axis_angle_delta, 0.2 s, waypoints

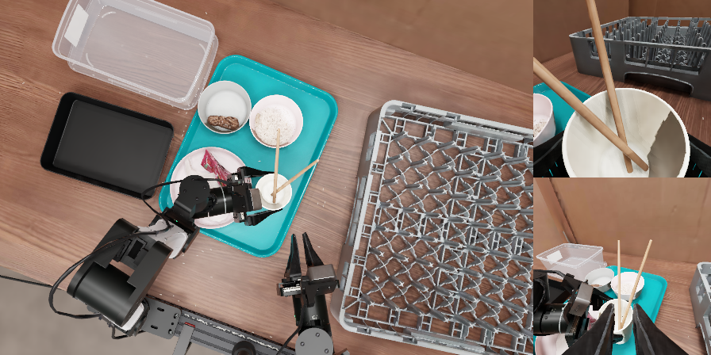R 276 -22 236, 87 46 -16, 45 -89 -13, 18. L 345 52 85, 48 -85 -23, -87 -49 -2, 75. Camera 318 55 1034, 5 2 -100, 34 -94 0

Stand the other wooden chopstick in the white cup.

right position: 0.1 0.0 0.2; rotation: 0.49 -0.67 0.56 0.3; gripper: 1.9
left position: -0.5 0.3 -1.6; rotation: 0.42 0.73 0.54 3.6; gripper: 7.0
